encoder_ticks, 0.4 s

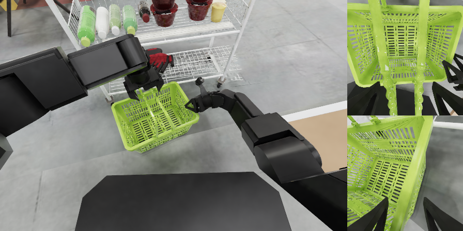R joints -32 7 17 -37 -26 44 36, 626 -64 -710, 29 68 -67, 64 -66 -40, 52. L joints 59 -22 -76 85 110 81 -42, 580 111 -562, 4 -9 -99, 42 -90 10, 79. Torso joints 320. Base. Camera 217 21 -100, 50 -1 -87, -2 -100 -1
1689,2125,2237,1630,1751,2546,2459,52,2725,1794,1187,3011,3297,2965,1566,79,320,0,0,2048

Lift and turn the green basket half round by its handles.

1689,2123,2239,1630,1751,2546,2459,51,2724,1797,1189,3006,3296,2964,1567,80,320,0,0,2048
